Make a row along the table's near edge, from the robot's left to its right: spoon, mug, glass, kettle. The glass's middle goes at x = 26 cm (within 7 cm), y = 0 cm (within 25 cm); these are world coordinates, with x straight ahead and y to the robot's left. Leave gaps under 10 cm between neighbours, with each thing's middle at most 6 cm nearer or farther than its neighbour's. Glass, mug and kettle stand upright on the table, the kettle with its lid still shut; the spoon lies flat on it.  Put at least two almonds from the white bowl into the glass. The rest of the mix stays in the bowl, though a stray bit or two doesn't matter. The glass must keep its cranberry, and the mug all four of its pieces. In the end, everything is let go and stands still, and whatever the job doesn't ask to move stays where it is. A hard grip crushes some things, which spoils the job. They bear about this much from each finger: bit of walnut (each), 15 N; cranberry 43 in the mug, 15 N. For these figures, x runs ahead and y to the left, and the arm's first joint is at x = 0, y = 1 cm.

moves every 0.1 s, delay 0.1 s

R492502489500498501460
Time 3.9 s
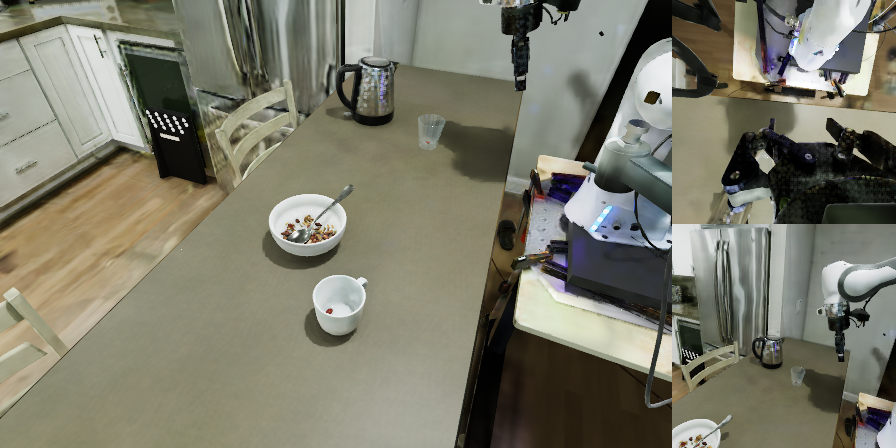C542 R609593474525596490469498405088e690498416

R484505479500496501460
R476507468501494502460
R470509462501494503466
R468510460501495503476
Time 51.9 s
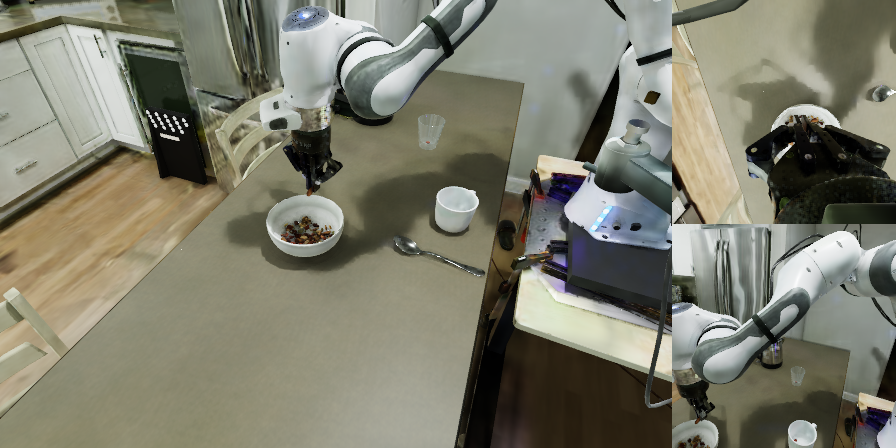C542 R492626425499599516582510443009e601513434

R547497537500520502491
R547497536500519502491
R547497536499519502491
R546497536499519502491
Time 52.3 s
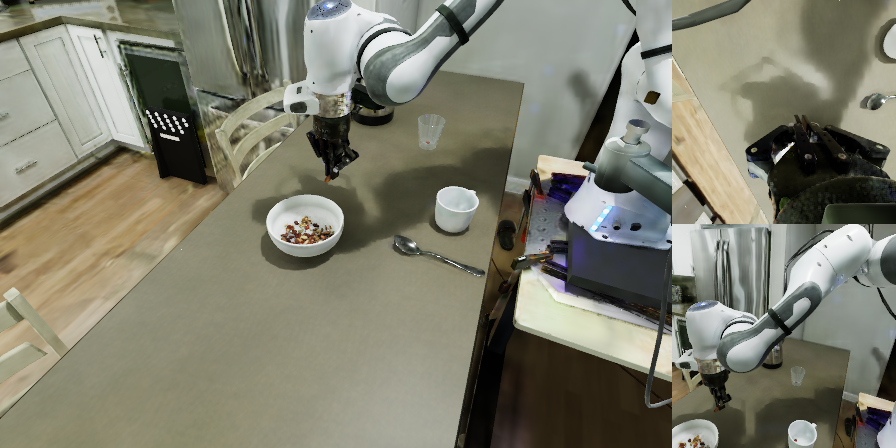C542 R502626437501599514570510429009e609507436

R545497536499520502491
R545497536499520502491
R544497535499519502491
R544497534499519502491
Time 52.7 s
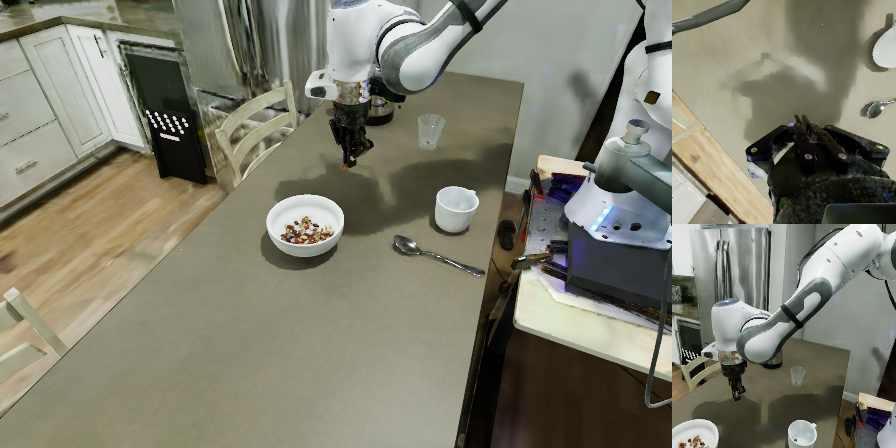C542 R512626448502599512556509417009e616502438

R544497534499519502491
R544497534499519502491
R543497533499519502491
R543497533499519502491
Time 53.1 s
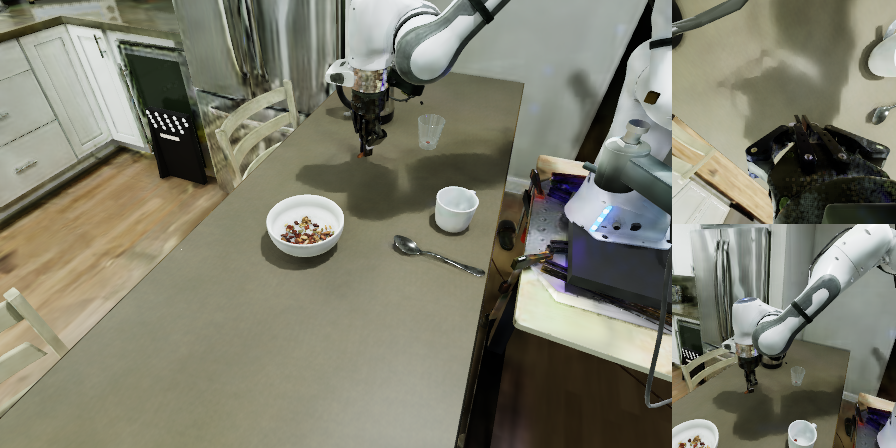C542 R521626458502599510542508410009e622499439

R542497533499519502491
R542497532499519502491
R542497532499519502491
R541497532499519501491
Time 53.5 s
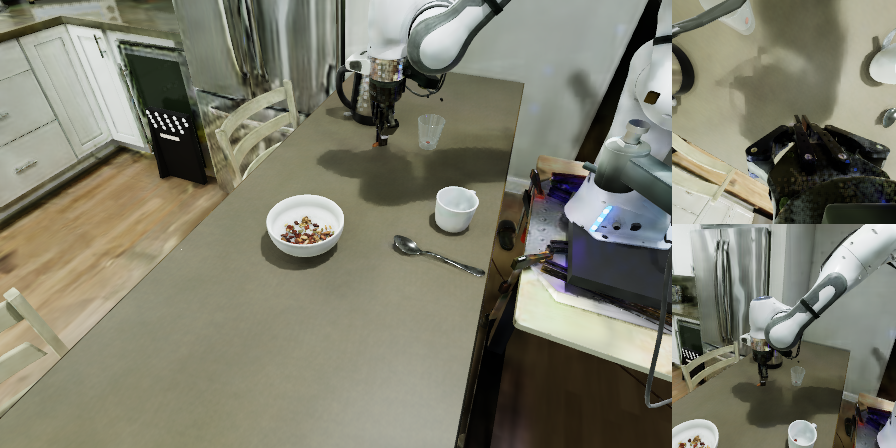C542 R531626469503600508525507403009e628496440

R541497532499519501491
R540497531499520502491
R540498531499520502491
R540498531499519502491
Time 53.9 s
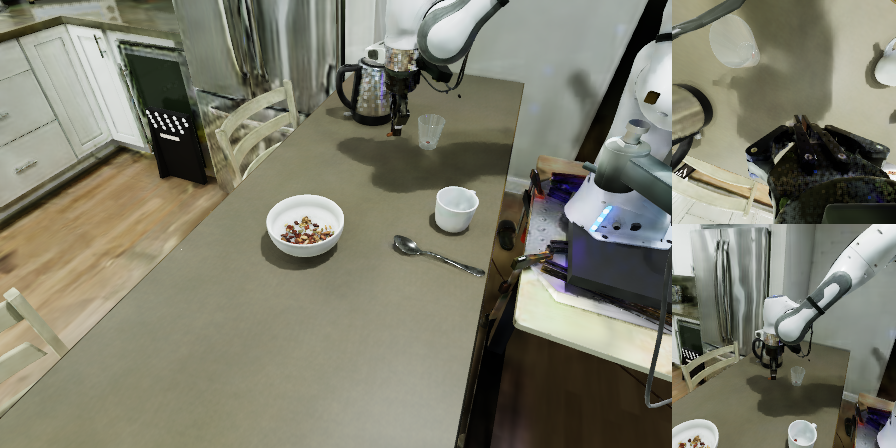C542 R543625481503600505505505400009e634494441

R539498531499519502491
R539498530499519501491
R538498530499519501491
R538498529499519501491
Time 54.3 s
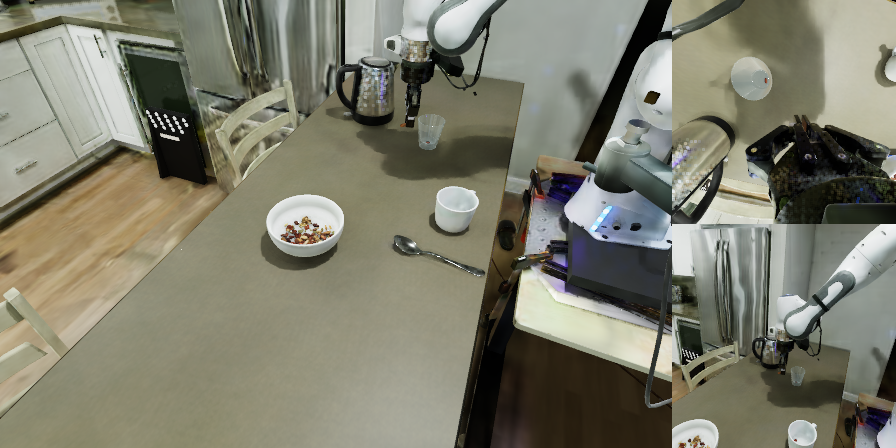C542 R552625491502600503489504401009e638493442

R528498519499514501491
R525498517499513501491
R523499514499512501491
R522499514500511501491
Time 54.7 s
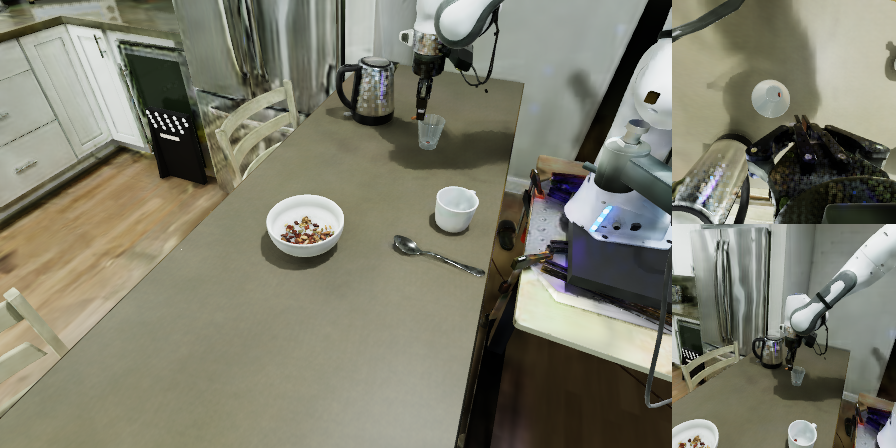C542 R561625500501600501473502404009e641493443

R519499511500509501491
R517499509500508501491
R515499506500508501491
R514499505500507500491
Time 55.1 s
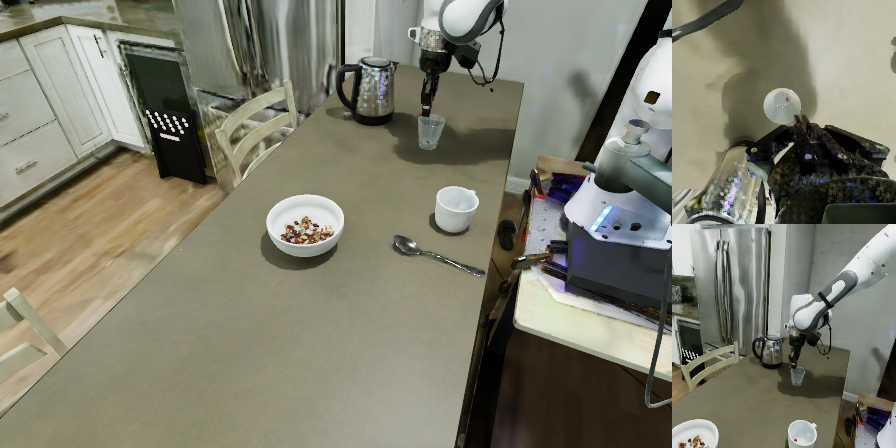C542 R565625505501600501465501406009e642493443

R513499505500506500491
R512499504500506500491
R512499504500506500491
R512499504500506500491
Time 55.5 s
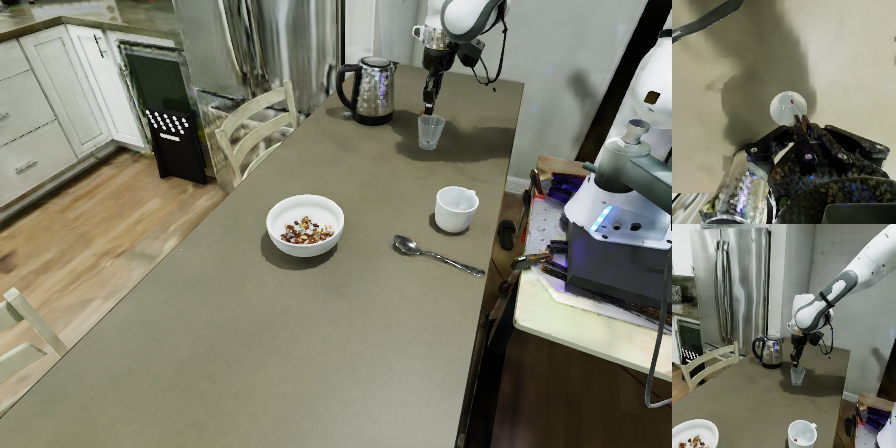C542 R567625508500600500461500408009e643493444

R512499503500505500491
R510499501500504500491
R508499498500503500491
R506499496
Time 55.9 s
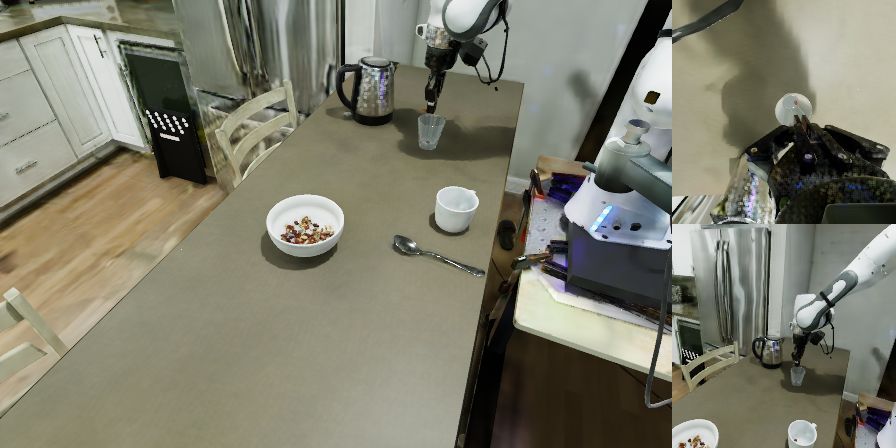C542 R569625510500600500458500409009e643493444

R506499496
R506499496
R506499496
R505499497
R503499498
R502499499
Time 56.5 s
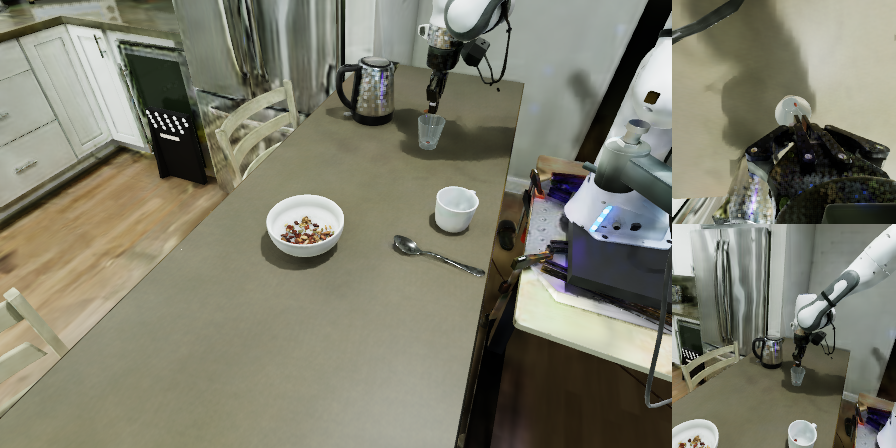C542 R570625509500600500457500410009e644492444

hold
hold
hold
hold
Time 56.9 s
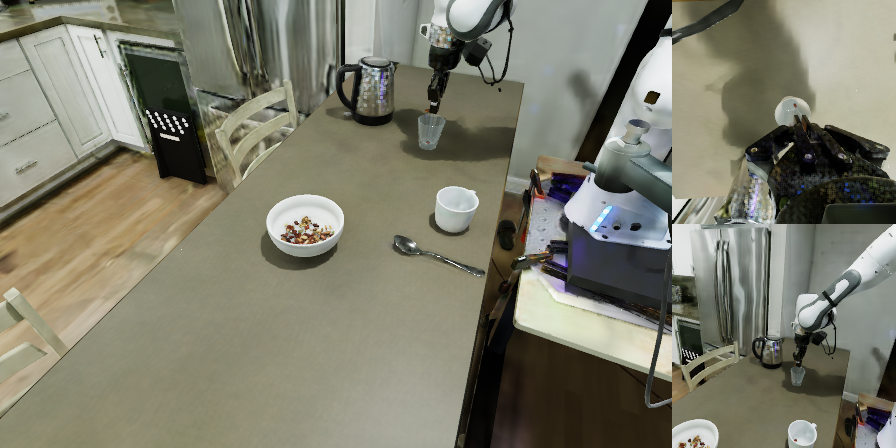C542 R571624508500600500456500410009e645492443

hold
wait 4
R501511504
R501520506
R501521506
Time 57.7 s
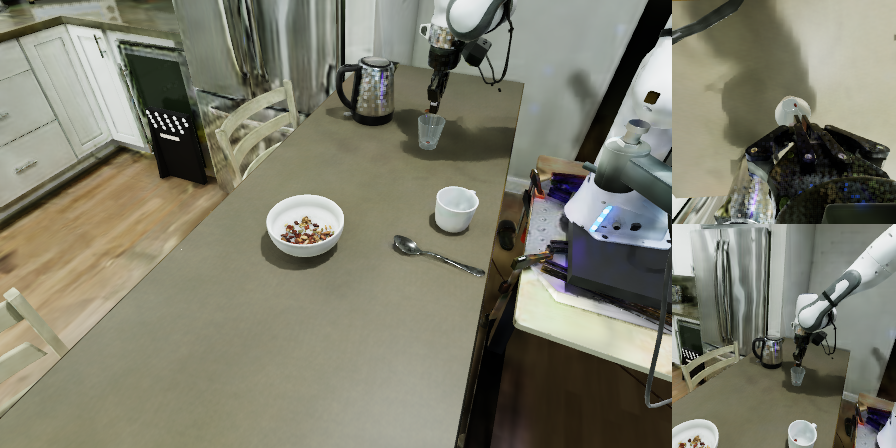C542 R571625509500600500456500410009e644492443

R501525506
R501525505
R500523505
R500519504
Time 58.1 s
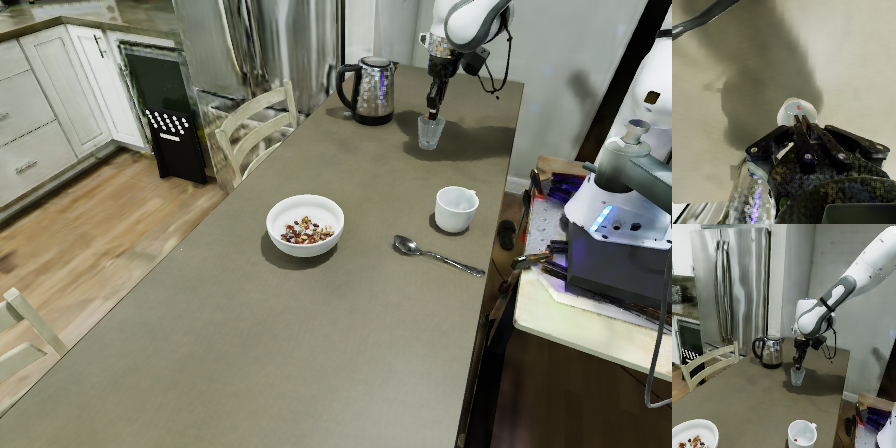C542 R571631510500600501455501411009e641493446

R499517503
R499514502
R499514501
R499513501
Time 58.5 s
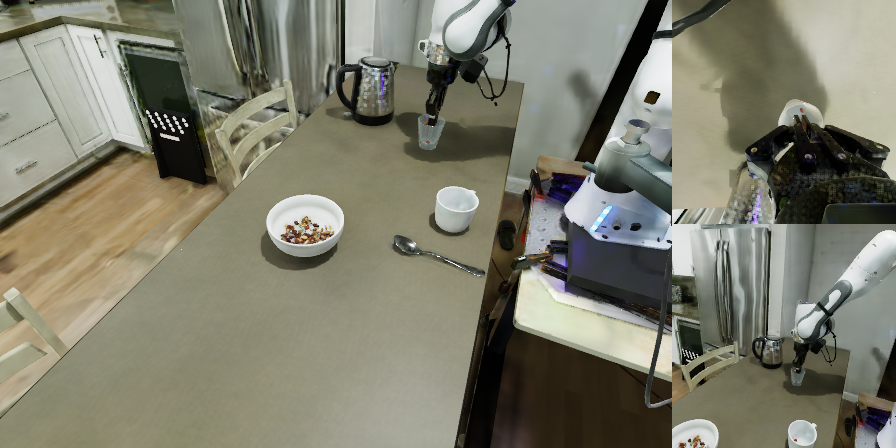C542 R572635510501600501455502411009e638494448

R499514501
R498513500
R498510500498499501514
R498508500498499501512
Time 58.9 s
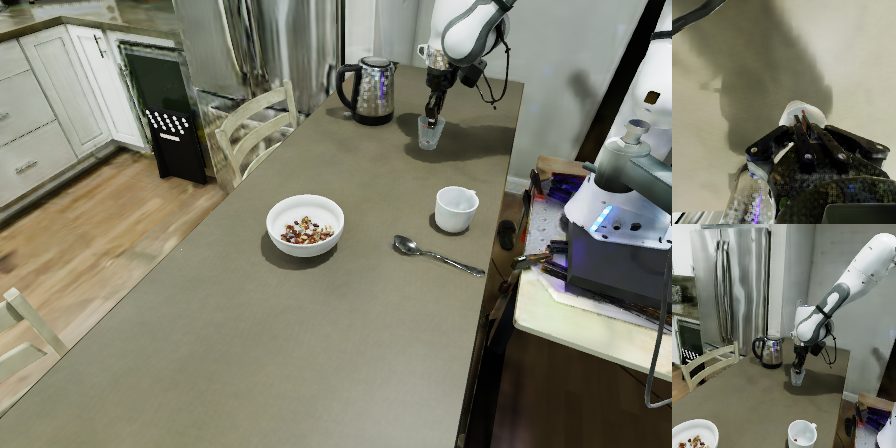C542 R572638511501600502455502411009e636495449

R498505500498499501511
R497504500
R497503500
R497503500
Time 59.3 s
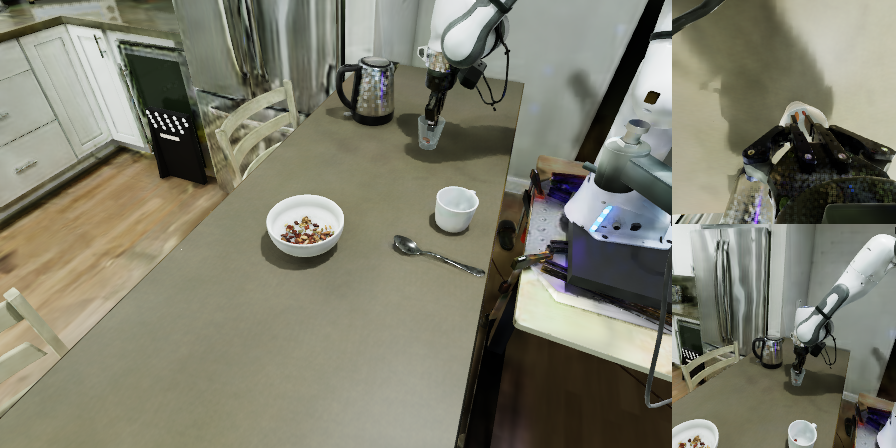C542 R572639511501600502455502411020e635495449

R497503500
R498502501
R498501502
R498500502
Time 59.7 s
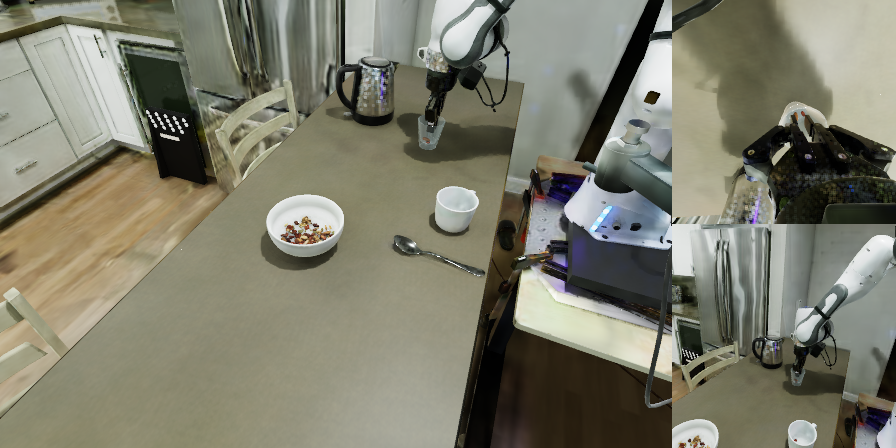C542 R572639510500600500456500410020e635495450

R499500502
hold
hold
hold
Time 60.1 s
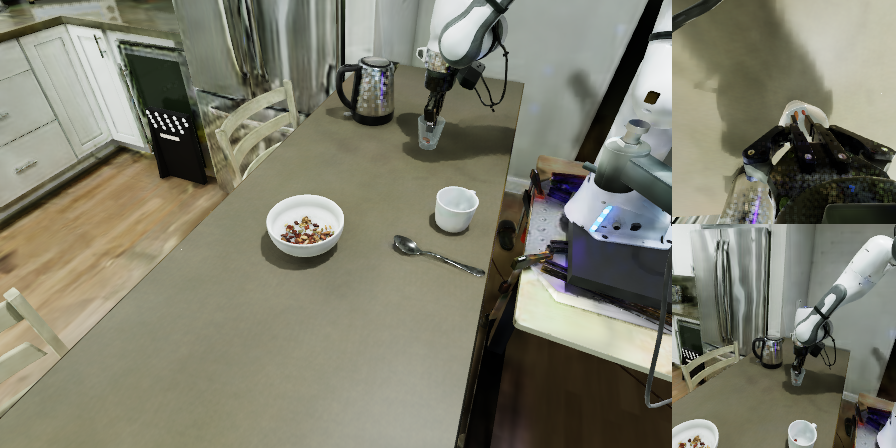C542 R571640511500600500456500410020e634496450

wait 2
R501487500500499500500
R500474499500498499500
R499457496501496498500
R499442491501494497500
R492450479501493497492
R486463468501494497492
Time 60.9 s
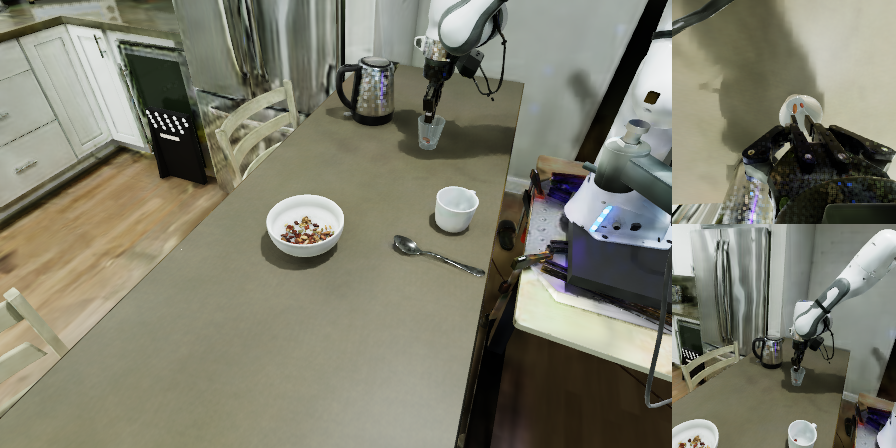C542 R569631511500600500459500409019e638494447

R482480460501495496495
R480492457502496495500
R479497457502496495500
R479497459502496495500
